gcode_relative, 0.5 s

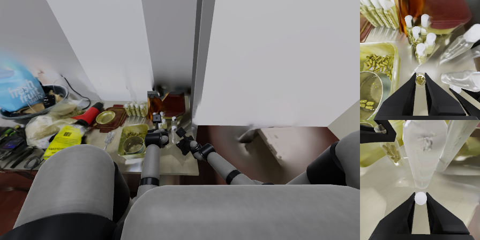R 526 65 14, 52 58 -62, 74 -67 0, 24. L 549 178 84, 70 7 -71, 8 -100 -2, 19. Base. Camera 64 58 706, 69 0 -72, 0 -100 0

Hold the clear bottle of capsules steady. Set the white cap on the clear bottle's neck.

T1 G91 G1 X0.0 Y0.0 Z0.0 A0.0 B0.0 C0.0 S19.7
T2 G91 G1 X-1.4 Y-2.1 Z-6.9 A-0.9 B0.2 C1.5 S13.7
